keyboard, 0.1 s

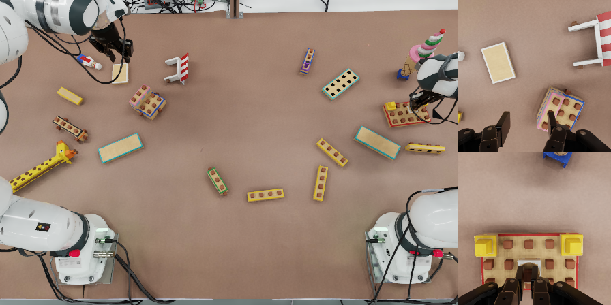R 689 971 548, -1 100 1, 99 1 14, 13. L -395 836 668, 0 100 -1, 98 0 -18, 50. Camera 1038, -1 94 35, 100 1 0

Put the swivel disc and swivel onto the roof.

R> f1 x13 L> x1
